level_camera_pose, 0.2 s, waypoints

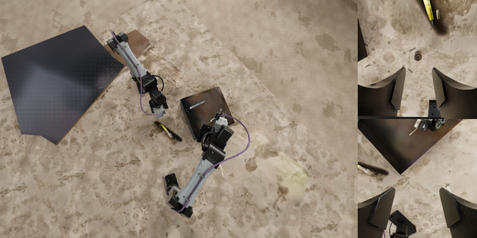R 169 828 72, 15 88 46, 95 0 -32, 87. L -128 972 287, 16 88 -45, -94 0 -34, 51. Camera 1070, 0 98 21, 100 0 0
R542707268515588546595500468087 L468743322516588455406500466051

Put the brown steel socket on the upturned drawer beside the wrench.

L469752320516588455406500466052
